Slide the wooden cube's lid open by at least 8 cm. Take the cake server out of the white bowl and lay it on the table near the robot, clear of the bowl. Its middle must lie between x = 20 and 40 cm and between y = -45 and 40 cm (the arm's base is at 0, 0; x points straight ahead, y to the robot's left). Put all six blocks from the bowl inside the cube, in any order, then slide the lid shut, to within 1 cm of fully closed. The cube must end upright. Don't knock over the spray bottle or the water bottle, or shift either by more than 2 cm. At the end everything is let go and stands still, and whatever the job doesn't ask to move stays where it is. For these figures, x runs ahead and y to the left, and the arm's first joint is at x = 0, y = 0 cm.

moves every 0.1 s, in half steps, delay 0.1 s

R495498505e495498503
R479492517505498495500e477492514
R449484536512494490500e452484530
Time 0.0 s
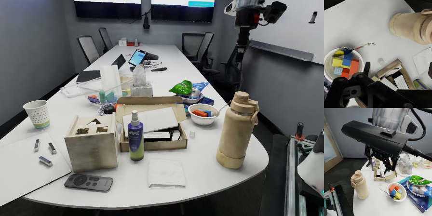C527 R570533406494597477461477411087e644437329

R409476555519488485500e418476551
R366474570524484480500e380472570
R321480572528478477500e347476587
R274492562528474477500e316484598
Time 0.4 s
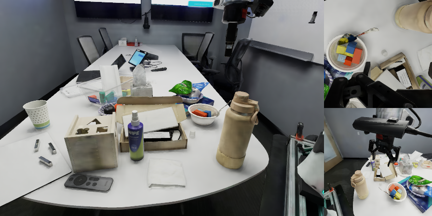C527 R558529410499599486466486407087e636435333

R231510538528468479500e293502602
R296516527519478483500e338508579
R276532501516476489500e331526574
R253546473515472495500e325544569
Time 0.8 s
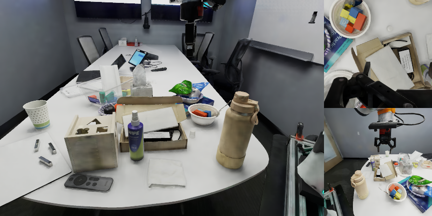C527 R524530412509600499480501402087e612434344

R214558430514466500500e312562563
R279548441510476500500e354554547
R277562414506476503500e351570541
R283570395501476506500e354582533
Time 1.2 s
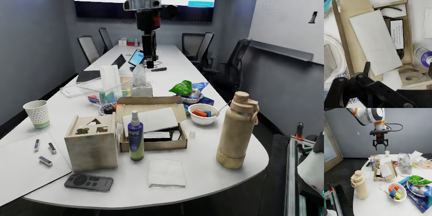C527 R489538400509599505496506400087e590440351

R274574367496476510500e353594527
R333556400497484508500e389576519
R349556398495486507500e398580515
R368550410494490509500e413576511
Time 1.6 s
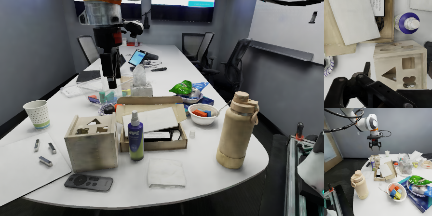C527 R463549379505600504508503400087e573450353

R381542414494492511500e424570507
R408532435494494509500e440558504
R439516467497498506500e461540503
R463504493
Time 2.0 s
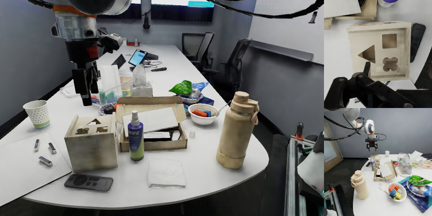C527 R449556366502600500514499401087e564458354

R475494506
R483492507
R487492506
R489494506
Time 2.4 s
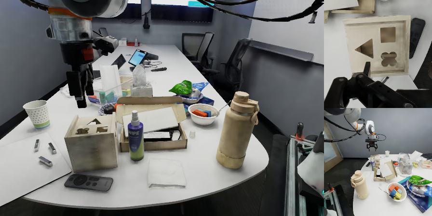C527 R446556365501600499514499401087e562460354

R491496505
R496498501
hold
hold
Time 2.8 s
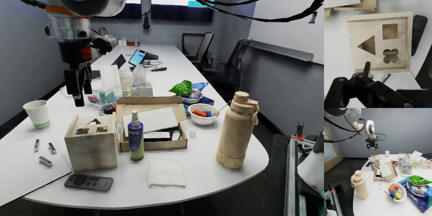C527 R444556366500600500513500401087e561461354

hold
hold
hold
hold
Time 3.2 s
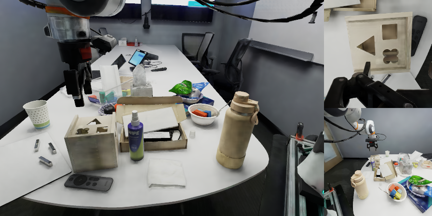C527 R445556366500600500513500401087e561461354

hold
R500512500500498500460
R496522497500496500460
R499550492500494500460
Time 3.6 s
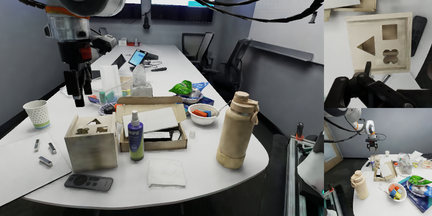C527 R445556366501600500513500401080e561461354

R502574486500490500460
R503590484502488502460
R505596483501486504460
R504584487501488504460
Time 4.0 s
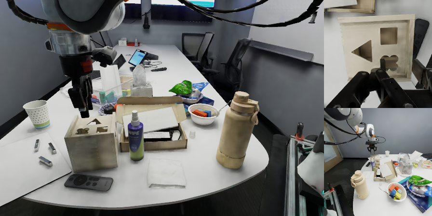C527 R445566364502600500516500401041e558464355

R504570490501490504464
R501552496501492504474
R498542498501494506484
R502530498501494506493
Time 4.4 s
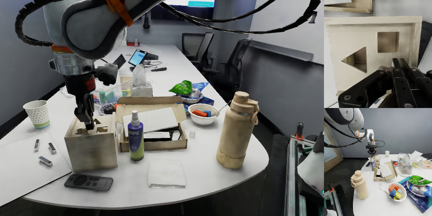C527 R446576363503600500518500402004e556467356

R506522499501494504500
R508518501501496504500
R506516503501496504500
R503518505501496504500
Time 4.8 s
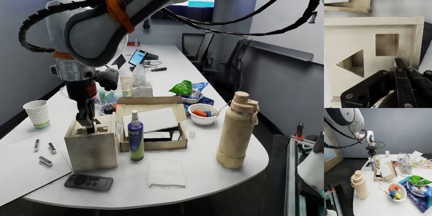C527 R447579362503600500518499402000e556468356

R501520504501496504500
R500520510501496504500
R499522516501496504500
R497524526501496504500
R495524538501496504500
R491524549501496504500
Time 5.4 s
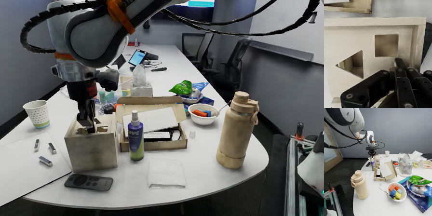C527 R447580363502600500518499402000e556468356

R490524559501496504500
R489524565502494502500
R489524565
R489524563
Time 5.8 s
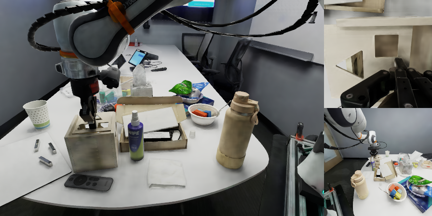C527 R445580370501600500518500402000e556469358

R490522559
R491522553
R491522549
R492522545
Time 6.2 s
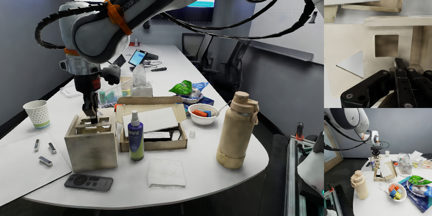C527 R444580378500600500518500402000e555472361

R493522541
R493522537
R494522533
R495522530
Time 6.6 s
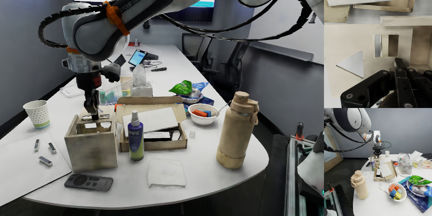C527 R442580384500600500518500402000e554474363

R496522526
R496522522
R497522520
R497520518
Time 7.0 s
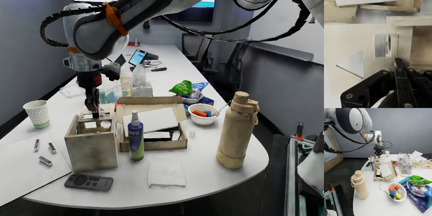C527 R442580387500600501518500402000e553476364

R497520516
R498520512
R499520508
R499520506
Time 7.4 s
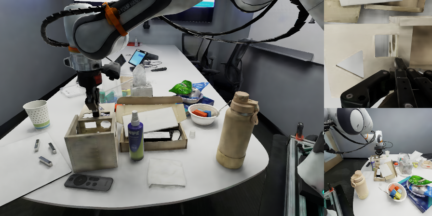C527 R441580389500600500518500402000e553477364

R499520506
R501520504
R502520502
R502520502
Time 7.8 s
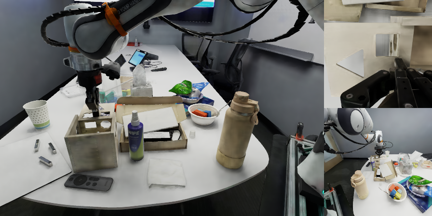C527 R441580389500600501520500402000e553477365

R502520502
R502520502
R502520502
R502520502
R502520502
R502520502
R502504502
R504488503
R513446504498502498500
R523404508496506497500
R562384517491520492500
R601378526486534487500
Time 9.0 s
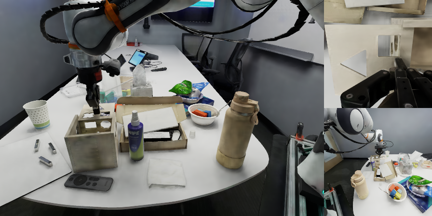C527 R442576390502600500519500402000e554475365

R646404536483548479500
R678434539482556475500
R694456538483562471500
R699466533484564467500
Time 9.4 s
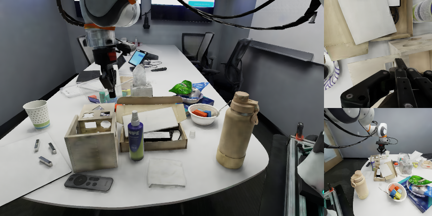C527 R460564398512599491497492400000e562466367

R700466529486564465500
R699462525488564465500
R695464524490562464500
R695466524492562462500
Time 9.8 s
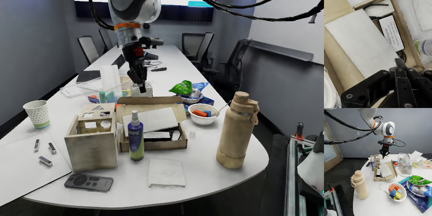C527 R487561407526594479466489407000e571459370

R691472523495562460500
R689480523497562459500
R685490522499560457540
R681498522502558456540
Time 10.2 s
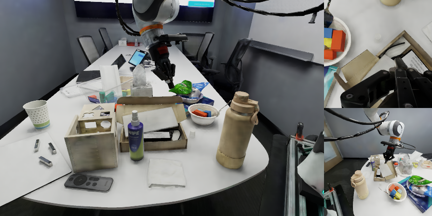C527 R515560415539586468439498421002e577455372

R679508523504556454540
R680514527506552452533
R668522527506546452524
R652528527508542455515
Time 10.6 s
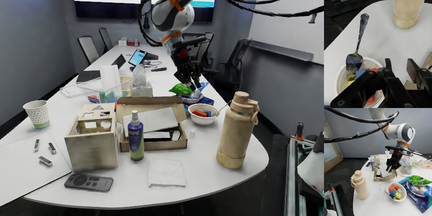C527 R542563422549576456422515439035e581454376

R613526518506532465505
R580522508507524473500
R545508500505514483500
R521496494504508490500
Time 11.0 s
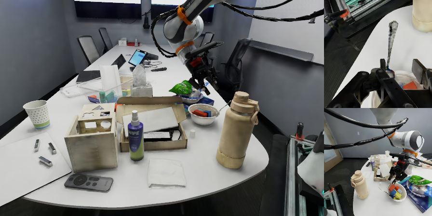C527 R559568426554568450418530452045e582457380

R510488492503506494500
R508484491505504497500
R508484491505504497500
R508484491
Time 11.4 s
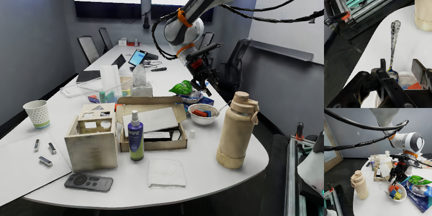C527 R560569426555567450418532453045e581457381

R506486491
R505488493
R505490493
R505496493
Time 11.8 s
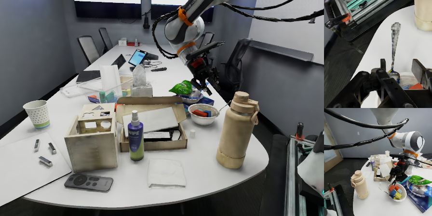C527 R561568426555567450417534455045e582457380

R503500494
hold
R498504502
R497504504
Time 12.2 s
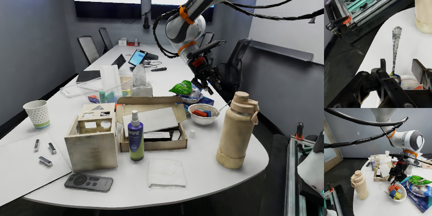C527 R561567425555567450417534455045e583456379

R497504506
R497504506
R497504506
R497504506
R497504504
R497504504
R497502504
R500502502
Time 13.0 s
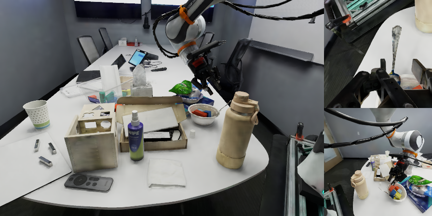C527 R561567425555567450417534455045e582456379

hold
R507512495
R515524486
R530546471
R544562455498502500500
R549560452
R546550455
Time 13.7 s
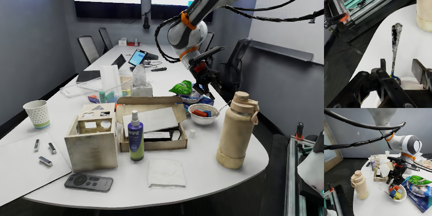C527 R564574422555567450417534455045e583456379

R539534462
R532524469
R522510477
R515498484
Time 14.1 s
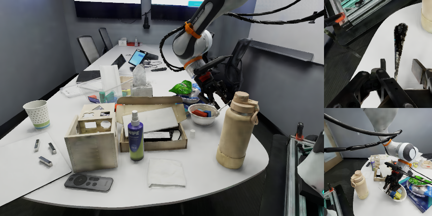C527 R569581417555566449418534455045e583455379

R510492490
R507490493
R507490493502502500460
R507492493502502500460
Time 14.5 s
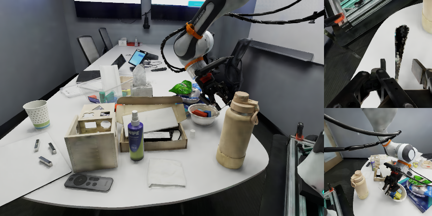C527 R570581416555566449417534455044e583455379

R507494495500500500460
R507496497500500502468
R504498499500500502478
R502500500500500500488
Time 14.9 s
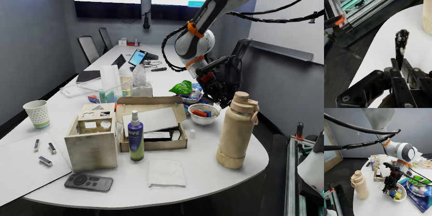C527 R571580415555567449417534455012e584454378

R502500500500500500490
R500500500500500500490
R500500502500500500490
hold
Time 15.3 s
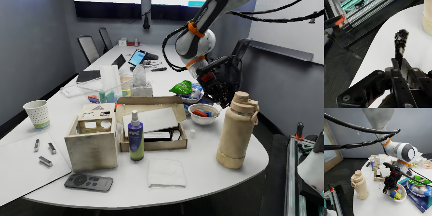C527 R571580415555567449417534455011e584453377

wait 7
R498488500
R498476500
R498452498
R501430496
R507404495500500502490
R511386496503502507490
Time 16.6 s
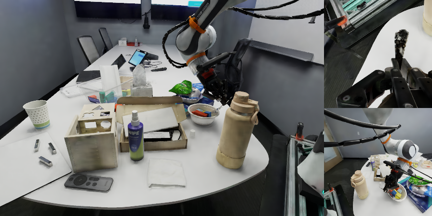C527 R571575416554568450417534456011e587451375

R527412499511502516490
R543442499518502525490
R565496499528502539490
R579540502534502551490
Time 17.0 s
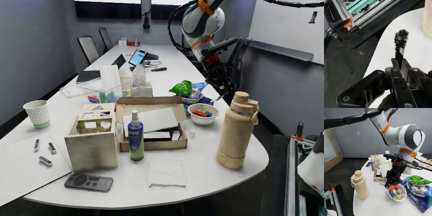C527 R573564419548576455414531460011e595444368

R587578501539504556490
R590600497539504558490
R582618494537502555490
R572628494535502553490
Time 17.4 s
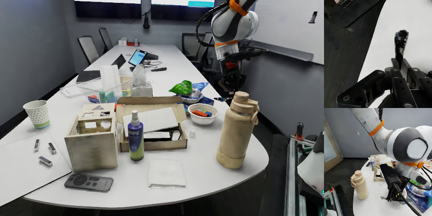C527 R585576423524593472407514467011e608437360

R550626493527502543490
R538622494520502534490
R523606498513502520490
R516596503506500509490
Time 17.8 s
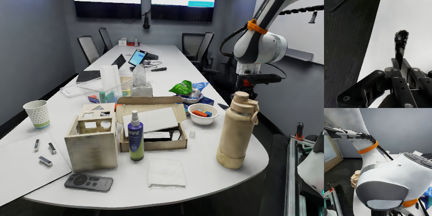C527 R593593422502599487405497469011e611437361

R508578503
R501564504
R499544504
R501528506
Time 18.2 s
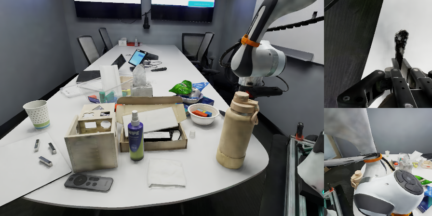C527 R595604421500599489405496469011e606441369

R500516510500500502522
R500510510500500502522
R500508512500500502521
R498510510500500502512
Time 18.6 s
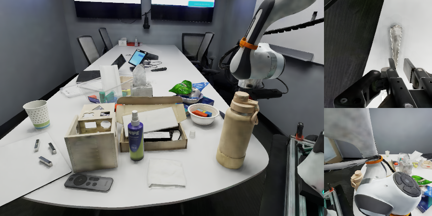C527 R595605421500599489405496469025e605442371

R499510508
R501510506
R501510504
R501506504
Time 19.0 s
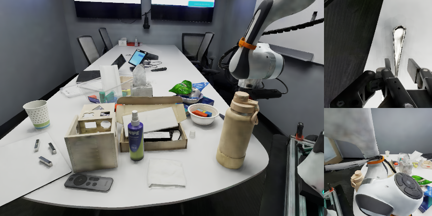C527 R595606421499599489405495469033e604442372

R500504502
hold
hold
hold
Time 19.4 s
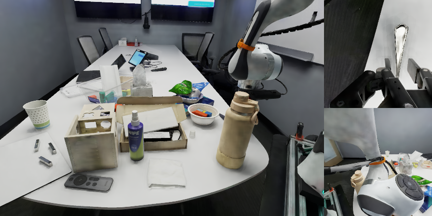C527 R595607422499599489405495469033e604443373

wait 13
R500482500
R500466500
R500430498
R501400492
R480372500496490499500
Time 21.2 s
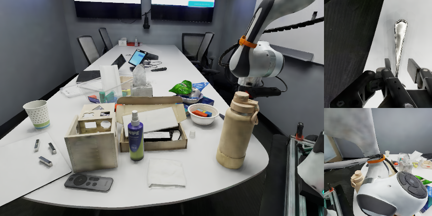C527 R595602424499599490405496469033e606441369

R456354509496482499500
R414382538494468499516
R385416565490456496516
R363462588489446494513
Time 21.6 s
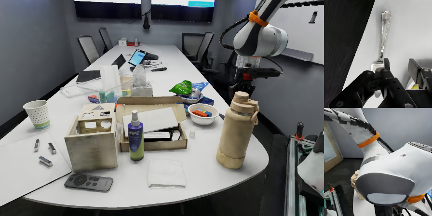C527 R587583428497599489409493458040e613436357

R352498602485438491500
R358524603484440489500
R365538600483444491500
R396542581485456491500
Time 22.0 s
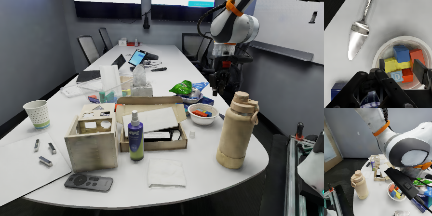C527 R566577440502599487425492434049e605439363

R424536562487468494500
R457528537489480494500
R478518521491490494500
R490510510493496495500
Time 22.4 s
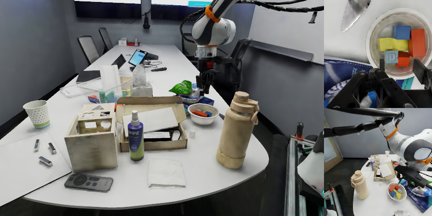C527 R555581449505599484436491423049e596445373

R495508503494498497500
R496506499494498497500
R498508500494498497500
R498508500
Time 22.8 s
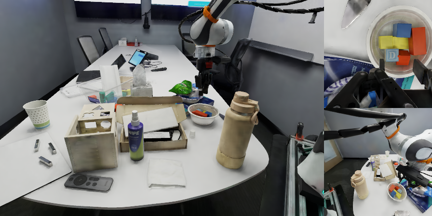C527 R554581449506598482437490423049e594447374

R498508502
R500506502
hold
hold
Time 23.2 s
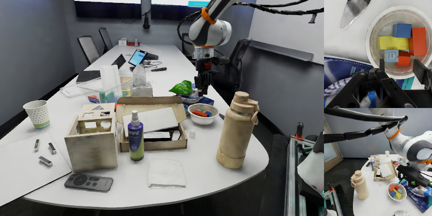C527 R554582449507598481438489423049e593448375

hold
R502496500
hold
hold
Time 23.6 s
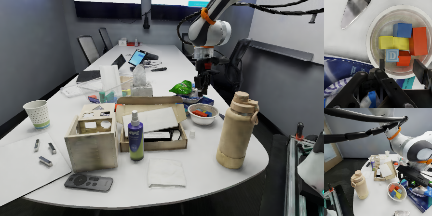C527 R554582450507598481438489423049e593448376

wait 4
R501510496498498502494
R501524496495498503494
R501554494493496505500
R503584492491494506500
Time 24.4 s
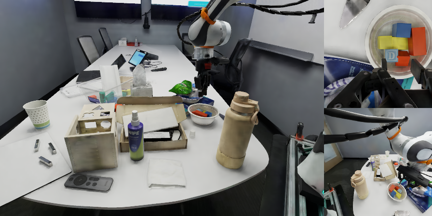C527 R553583449506598480438488422042e593448376

R507594493493494505500
R504594499497496506500
R500582500
R496568499
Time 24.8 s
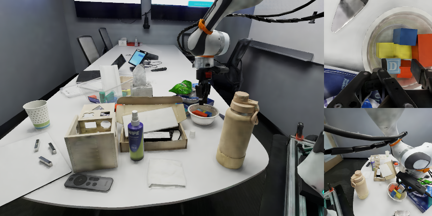C527 R555594446506597475441483421042e590452380

R494556499
R496548497
R496534499
R498524500
